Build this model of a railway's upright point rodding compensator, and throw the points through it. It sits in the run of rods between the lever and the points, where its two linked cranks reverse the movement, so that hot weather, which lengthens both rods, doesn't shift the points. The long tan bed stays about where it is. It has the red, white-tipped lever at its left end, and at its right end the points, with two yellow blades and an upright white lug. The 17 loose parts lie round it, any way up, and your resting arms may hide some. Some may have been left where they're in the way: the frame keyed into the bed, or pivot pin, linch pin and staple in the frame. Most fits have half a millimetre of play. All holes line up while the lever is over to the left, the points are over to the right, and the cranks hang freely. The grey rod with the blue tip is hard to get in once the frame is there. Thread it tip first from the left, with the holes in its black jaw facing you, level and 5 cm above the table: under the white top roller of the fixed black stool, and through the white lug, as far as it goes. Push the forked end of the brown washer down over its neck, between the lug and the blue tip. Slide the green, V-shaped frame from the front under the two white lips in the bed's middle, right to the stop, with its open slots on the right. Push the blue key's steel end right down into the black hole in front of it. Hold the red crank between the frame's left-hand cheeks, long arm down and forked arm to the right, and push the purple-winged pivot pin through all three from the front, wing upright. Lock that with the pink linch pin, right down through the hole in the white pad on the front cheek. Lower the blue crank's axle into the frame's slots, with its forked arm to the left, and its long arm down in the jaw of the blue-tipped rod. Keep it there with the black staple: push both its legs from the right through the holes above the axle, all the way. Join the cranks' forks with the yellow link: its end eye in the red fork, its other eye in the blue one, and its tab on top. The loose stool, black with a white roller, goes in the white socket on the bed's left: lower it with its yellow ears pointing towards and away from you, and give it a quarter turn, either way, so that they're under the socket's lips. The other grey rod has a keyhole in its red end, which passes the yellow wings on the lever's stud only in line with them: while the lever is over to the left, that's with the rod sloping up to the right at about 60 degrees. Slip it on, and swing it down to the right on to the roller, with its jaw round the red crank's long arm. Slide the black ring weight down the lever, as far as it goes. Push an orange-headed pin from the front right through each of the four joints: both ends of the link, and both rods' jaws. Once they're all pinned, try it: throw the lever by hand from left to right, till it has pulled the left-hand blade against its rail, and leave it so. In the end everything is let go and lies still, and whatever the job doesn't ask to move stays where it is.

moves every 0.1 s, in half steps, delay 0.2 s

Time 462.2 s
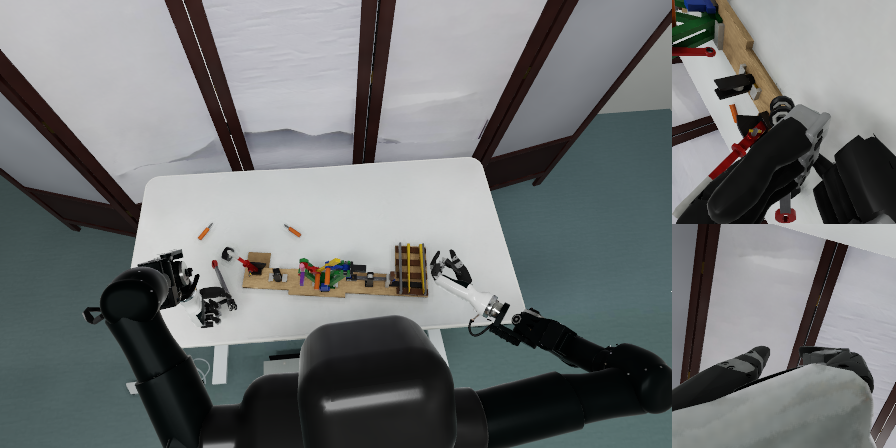C562 R568735351504521598403526498024e622674270 L422770337553564556445576466011e414657301

R565498504483514511500 L524498489500482483495
R535496502493508505500 L527496488499478479495
R516514492494504500500 L536494487499472475495
R503506497 L535494485499470473495
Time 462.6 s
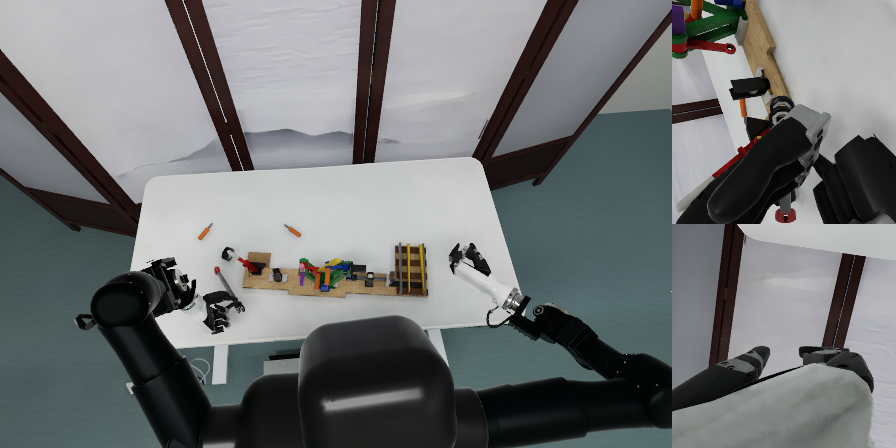C562 R580731353511532594402518505024e622670266 L428769335553556564463583458011e410657299

L534494488498470471495
L531494491498470471495
L529494492499472473495
L527494492499472473495
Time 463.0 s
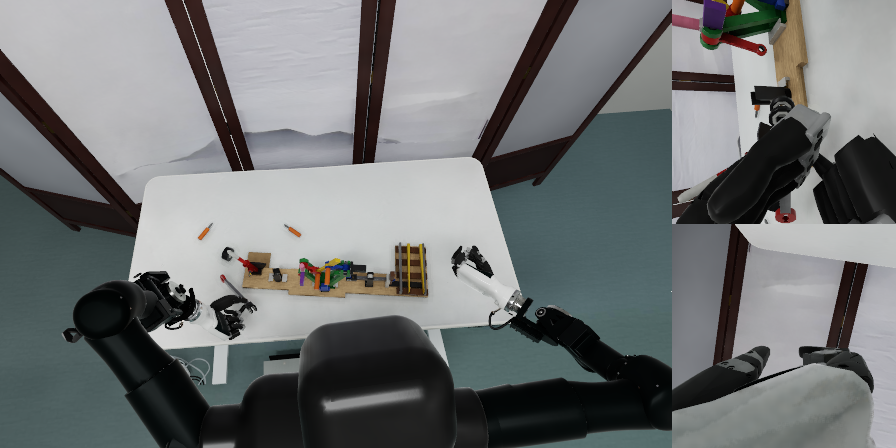C562 R580732352511533594402518505024e622670265 L436768333549546574490588453011e404659295

L526494495499470473495e455526472
L525492497499470473495e457528471
L520492497496468472495
L522490501496470472495
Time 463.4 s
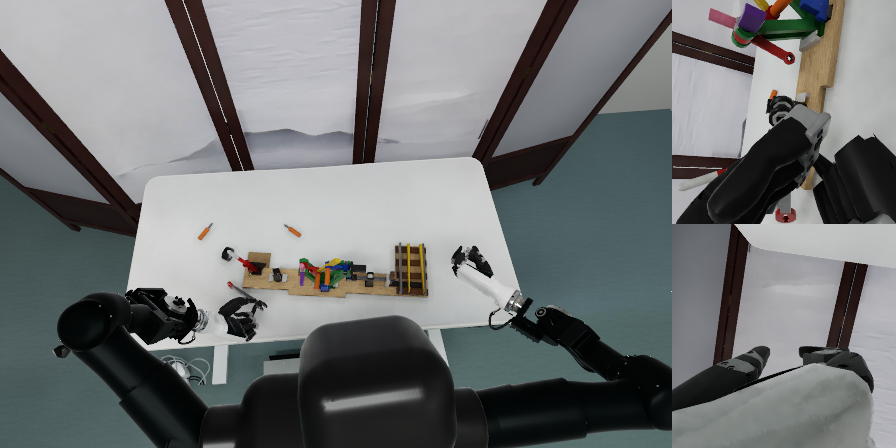C562 R580732352511533594402518505024e622670265 L442766332541537584517587454011e398664291

L522488503497470474495
L519486506499470473495
Re502508493 L516486509499472473495e473532478
Re503510490 L511486513497472474495e475534477
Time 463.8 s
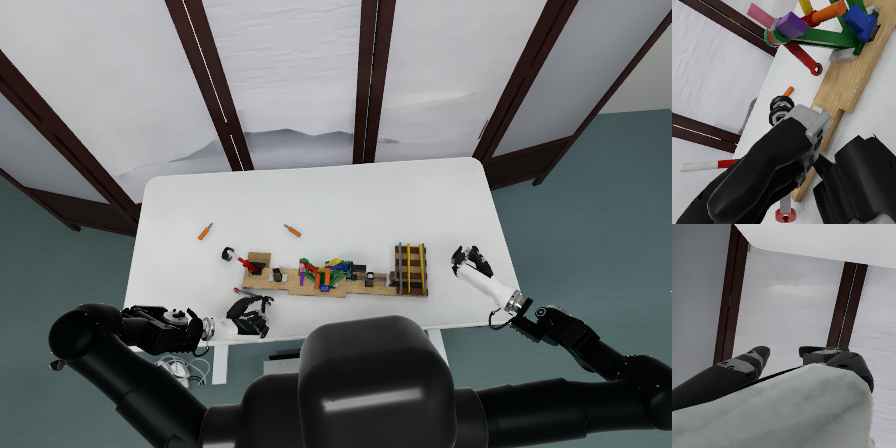C562 R580732352511533594402518505024e622670265 L447763333531531590540582458011e393668289

R505528485493500498500 L505486513496470472495
R502514493 L506486515496470472495
R502504499 L504486516497470474495
L501480525497472474495
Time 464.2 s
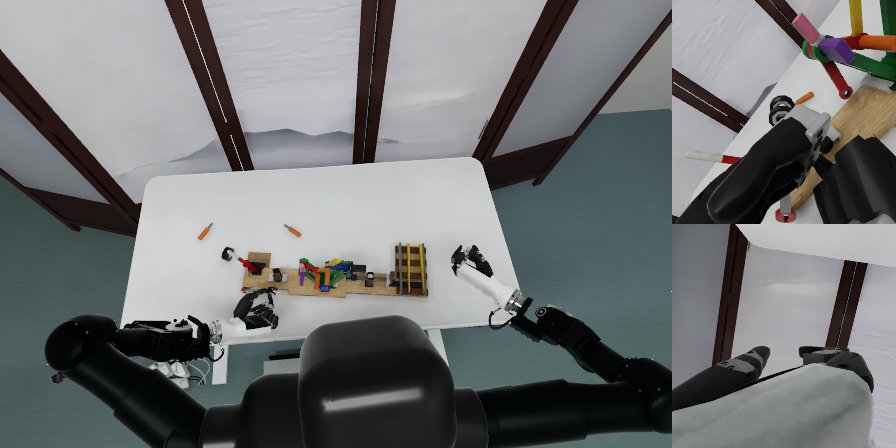C562 R580732352511533594402519505024e623671264 L451759337518526595563571469011e390674286

R501504497 L498478529497474474495
L496488518498484484495e484524480
L493494515499490492495e483520476
L480498516497488492495
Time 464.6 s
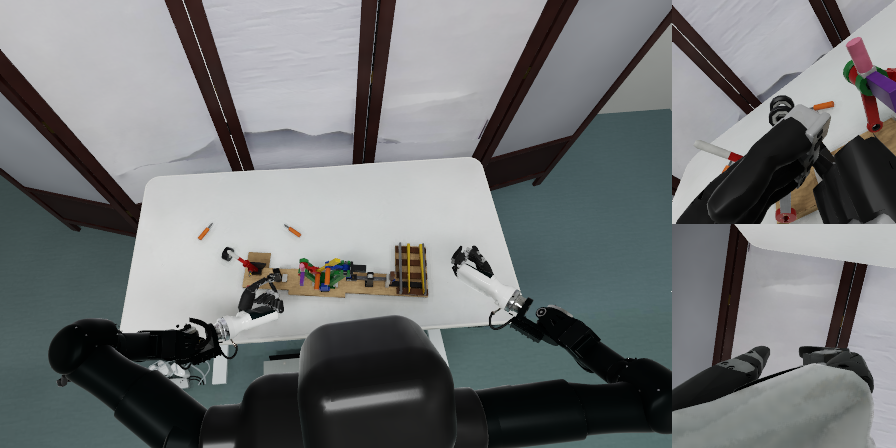C562 R581732352511533594402519505024e623671264 L453753343505525597581556482011e388678284

L483494519498490494495
L488494515498494494495
L490492514499494496495e489510483
Re503508490 L492492514501494496495e489512481
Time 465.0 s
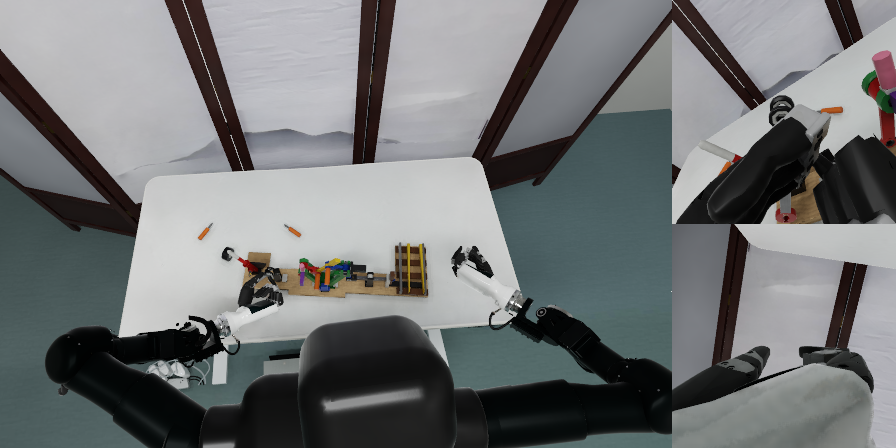C562 R581732352511533594402519505024e623671264 L450752346500526597584553486011e386680282

Re503510490 L487502505499494496495
R508526486492502501500 L489502506497496497495
R503506497 L493496509499496496495
R500500500 L495494508e493510486
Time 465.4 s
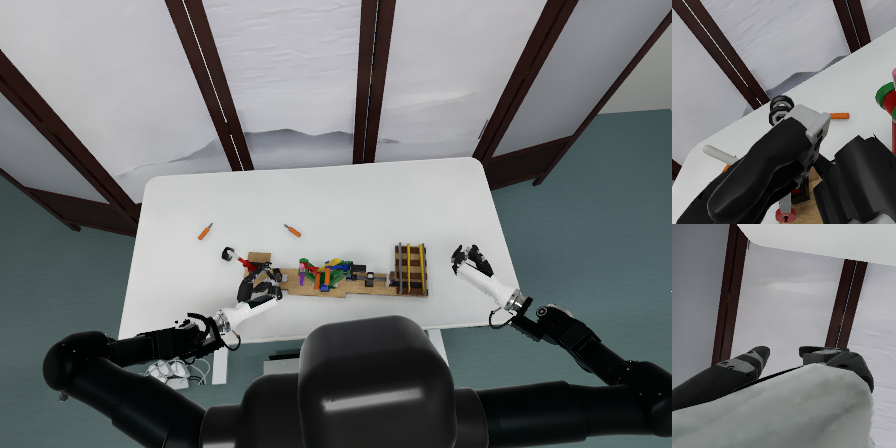C562 R580732353511533594402519505024e623672263 L449750348498526597586550488011e385682280

L496498506e493510486
L490510497
L493506498
L496502499
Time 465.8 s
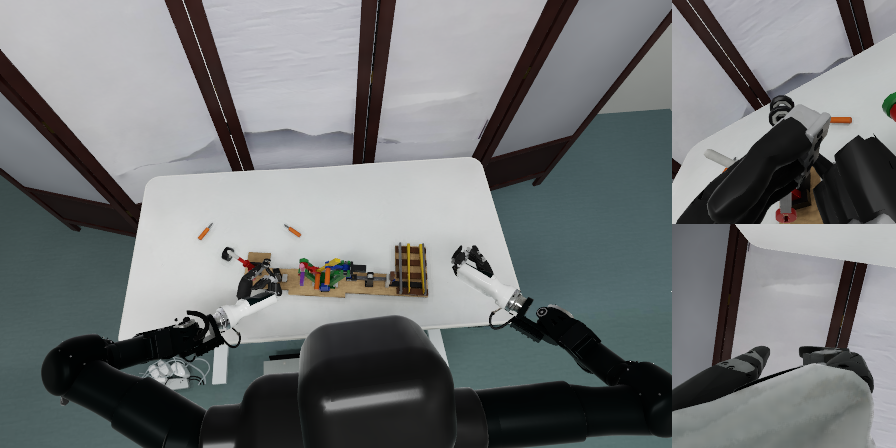C562 R581732353511533594402519505024e623672263 L449749350498526597587549489011e384683278

hold
hold
hold
L501500504499498503495
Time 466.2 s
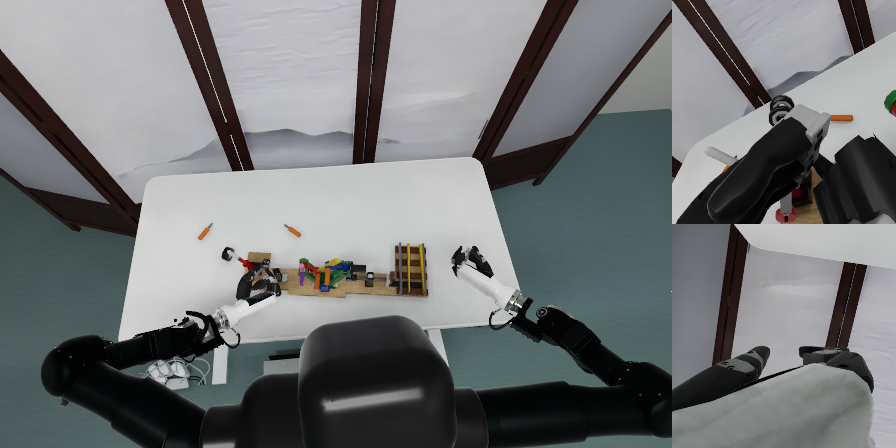C562 R581732352511533594402519505024e623673263 L449750350497526597587549489011e384683278

L503500508499498504495
L505496507
L506496504
L505498502
L503498501
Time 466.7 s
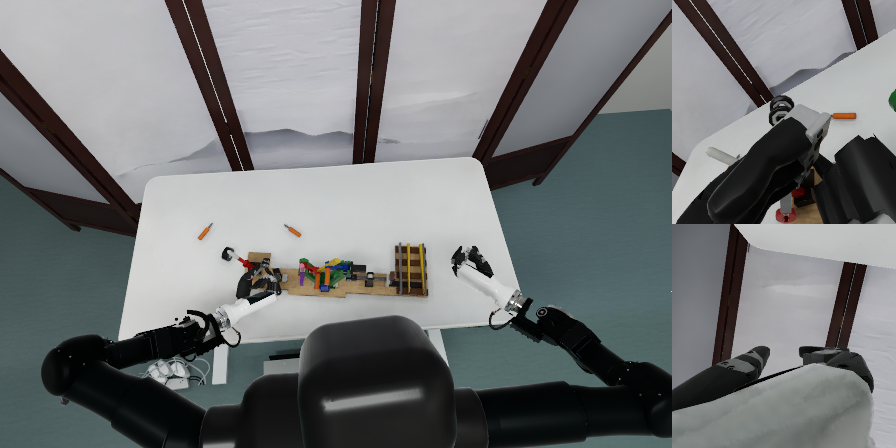C562 R580732352511533594402519505024e623673263 L448750351496526596586551490011e384683278

L501498504
L502498506
L504498505
L504498505
L502500506
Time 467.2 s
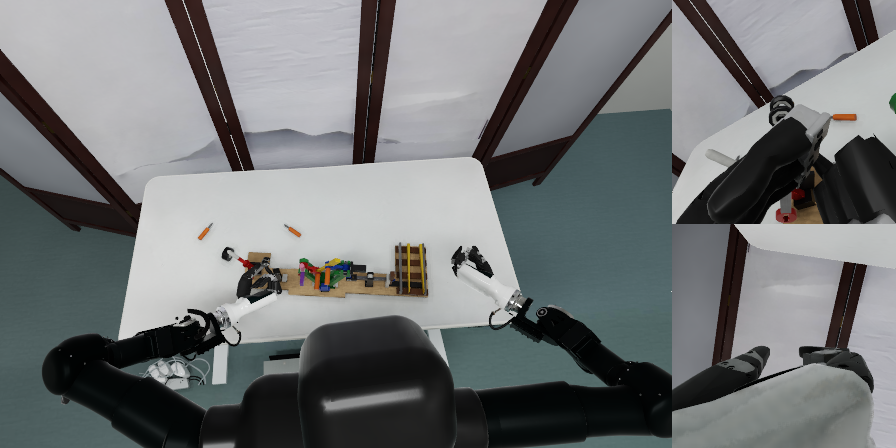C562 R580732352511533594402519505024e623673263 L449750351496526596586551490011e384683279

L500500506e495510491
L502498506e494512489
L496502501
L495502504
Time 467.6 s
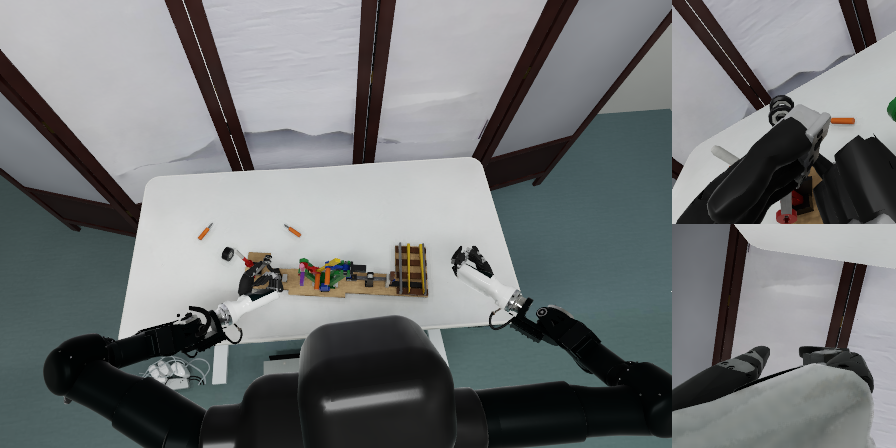C562 R580732352511533594402519505024e623673263 L450749352497526596586550490011e384684279

L496502506
L497502503
hold
hold
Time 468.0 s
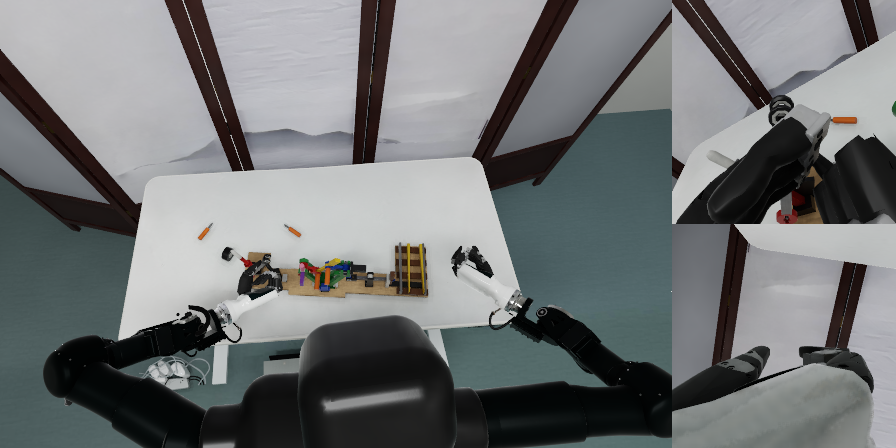C562 R580732352511533594402519505024e623673263 L449750353496526596586551490011e384684278

hold
L501500502
L501500504
L501500504503502501495
hold
L501498502
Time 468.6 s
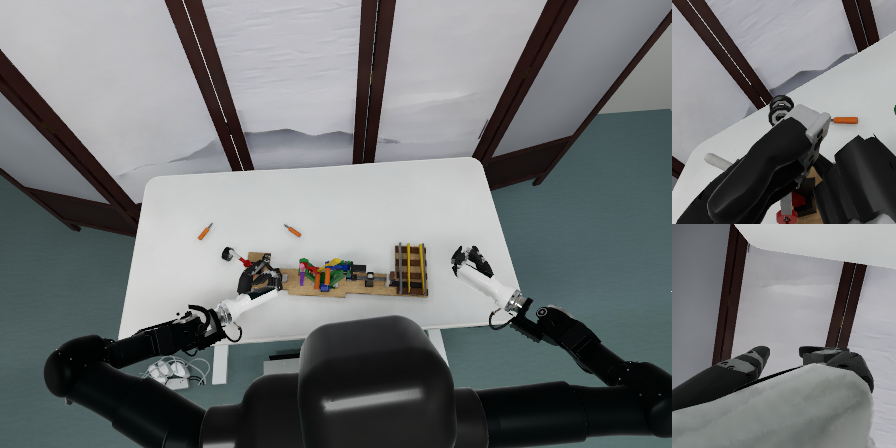C562 R580732352511533594402519505024e623673263 L449750354496526597585551490011e384685278

L501498504504502499495
L501498504e497514492
L501500504e497514491
L500500500502500499495
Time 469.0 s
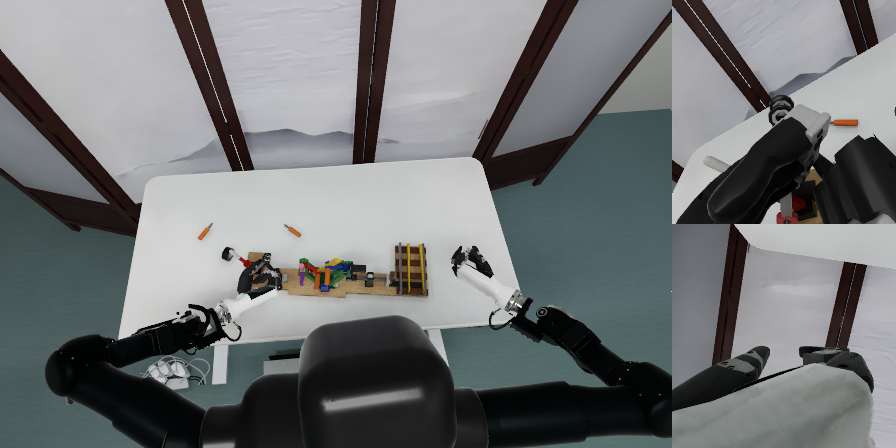C562 R580732352511533594402519505024e623673263 L449750354497524597585551490011e384685278

L501500502504502501495
hold
hold
hold
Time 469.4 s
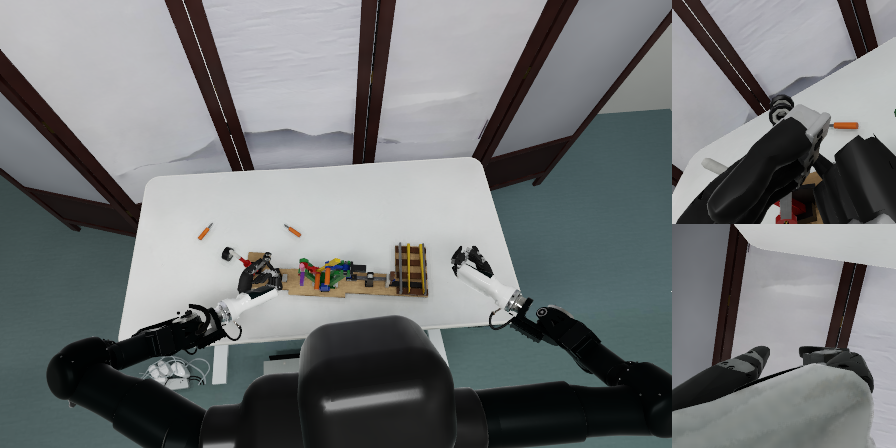C562 R580732352511533594402519505024e623673263 L449750355498523597585551490011e384687278

hold
L500498500
L499498503
hold
L501498502
L501498502
L501500504502502499495
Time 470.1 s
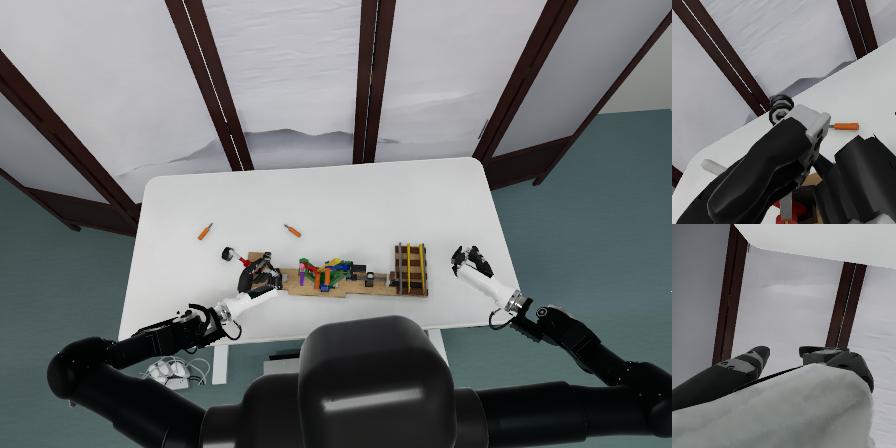C562 R580732352511533594402519505024e623673263 L449750355498522597585551490011e384687278

hold
L499500503
L498500501502500499495e497510492
L501500502e497512492
L497504499
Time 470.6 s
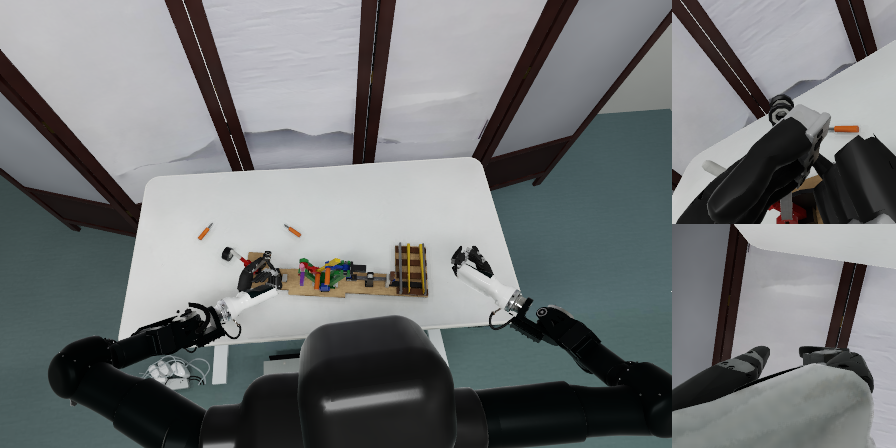C562 R580732352511533594402519505024e623673263 L450749356499520598586551490011e384688278

L496504499
L496504499
L496504499
L497504499
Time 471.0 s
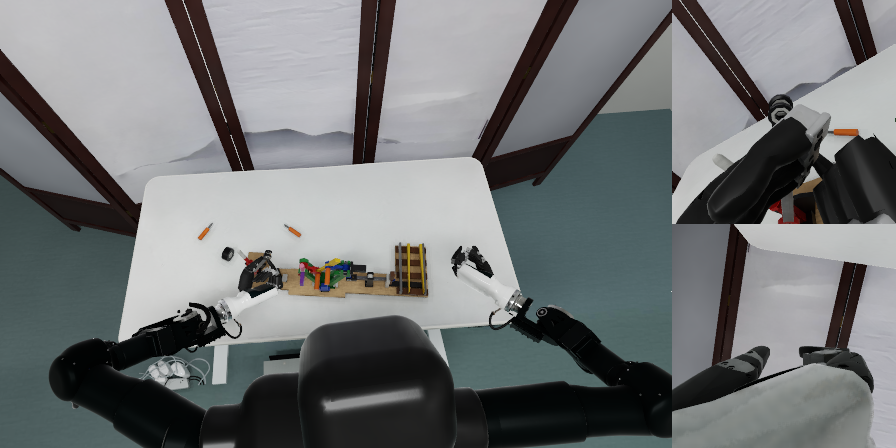C562 R580732352511533594402519505024e623673263 L450749356499520598586551490011e384689277

hold
hold
hold
hold
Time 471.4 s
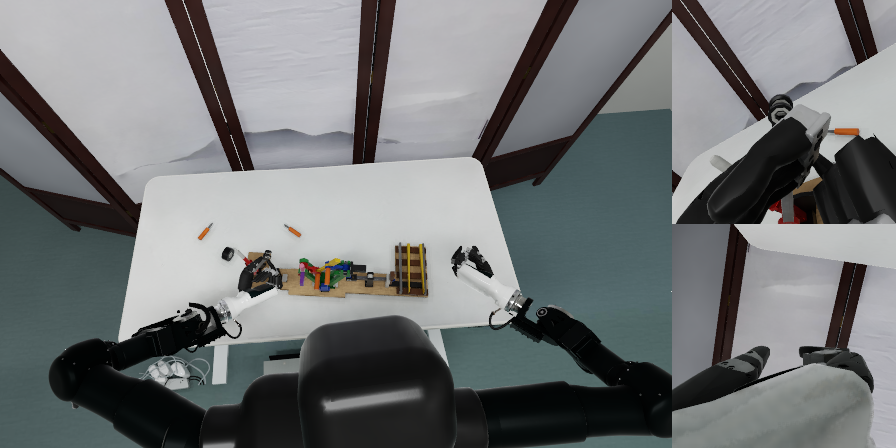C562 R580732352511533594402519505024e623673263 L449749356499520598586551491011e384689277

hold
L510508498505502513495
L523514498510506526495
L533514498512510527495
L530514500513510525495
L525514499515512524495
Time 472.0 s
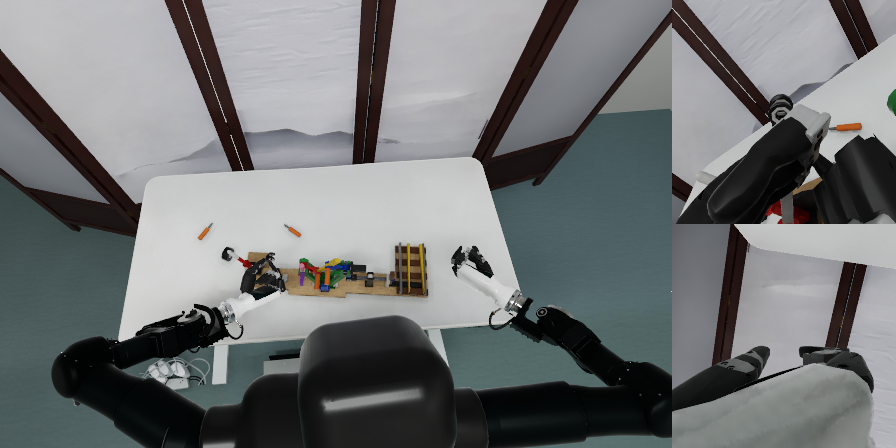C562 R580732352511533594402519505024e623673263 L451752355499516599578562491011e385689279

L525516499515514524495
L522518503515514524495
L520518503515514524495
L518518502512510526495
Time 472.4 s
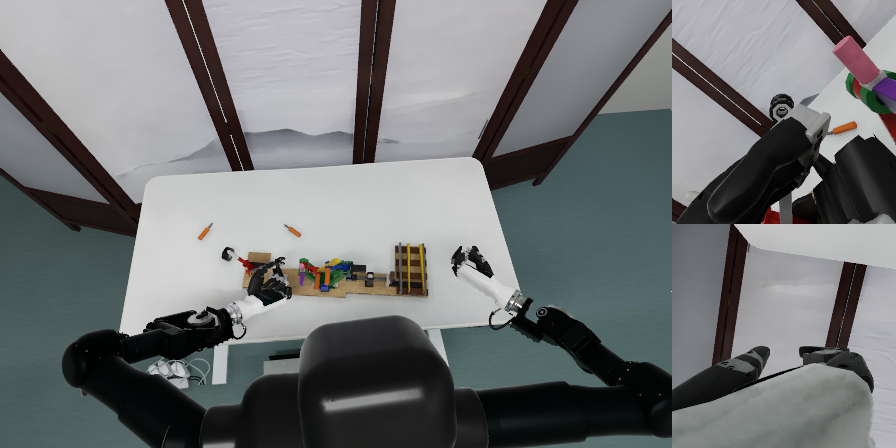C562 R580732352511533594402519505024e623673263 L455756355506506600565576492011e387690283

L516516503506504523495
L514514503505502519495e507508508
L508506504503502509495e503508501
L506506500501502508495
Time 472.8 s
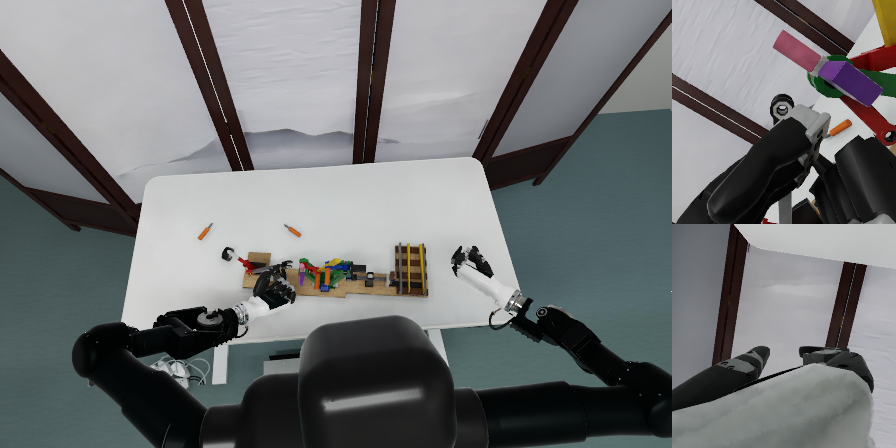C562 R580732352511533594402519505024e623673263 L458759355511501599550586494011e390691286

L508510499500502513495
L509512501500500513495
L509512501500500513495
L508510499500500513495
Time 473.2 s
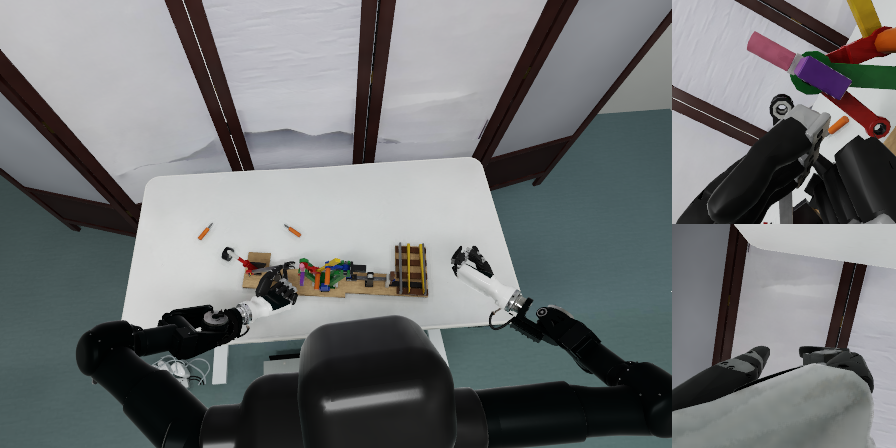C562 R580732352511533594402519505024e623673263 L459761355512500599543590494011e391692287

L506506500501502508495
L504502499
hold
hold
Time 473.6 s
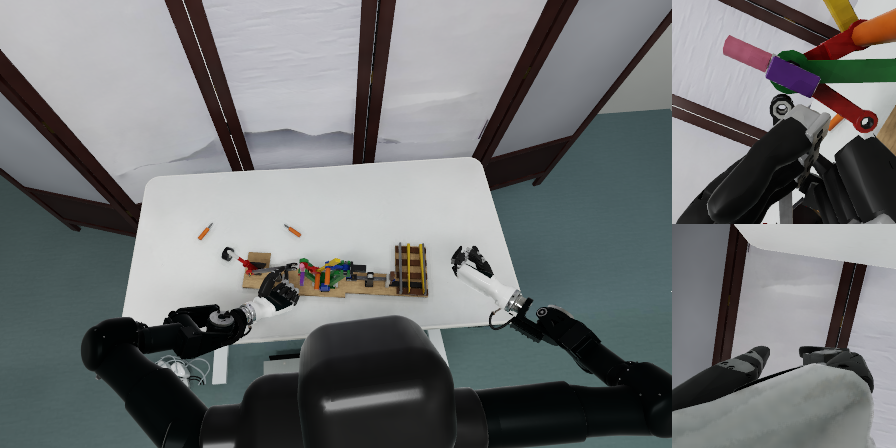C562 R580732352511533594402519505024e623673263 L460763355512501599537593495011e392693289

hold
L504506501500500506495
L507512502500500513495
L508514499502500516495
L508514499502500516495
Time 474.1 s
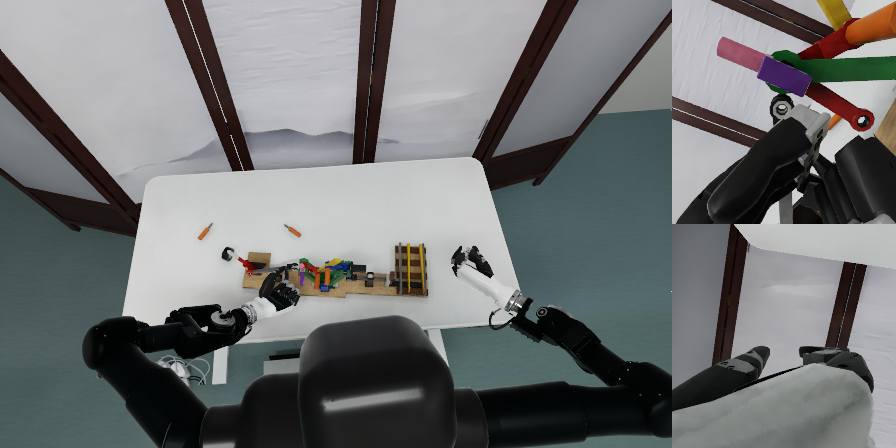C562 R580732352511533594402519505024e623673263 L461764355512501599532594495011e393693290

L508514499501500515495
L506516500501500515495
L506516500501500515495
L506514500499502515495
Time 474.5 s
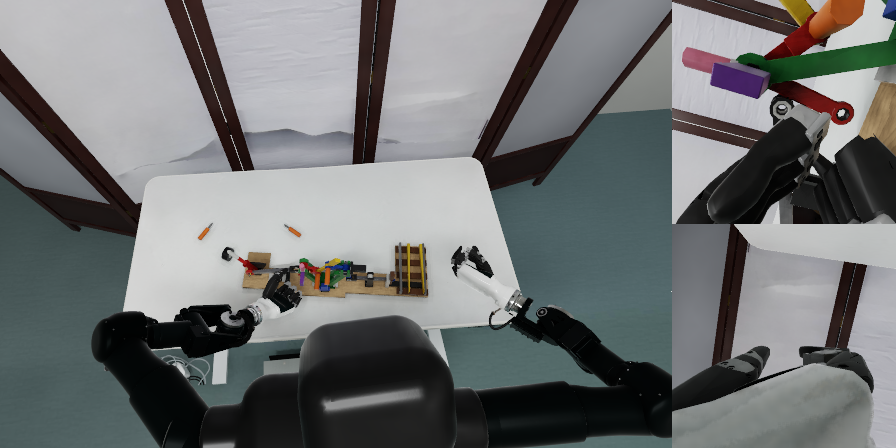C562 R580732352511533594402519505024e623673263 L462767355511501599523597496011e395694293

L504510501500502511495
L504510501502500510495
L504512501500500513495
L504510501502500510495
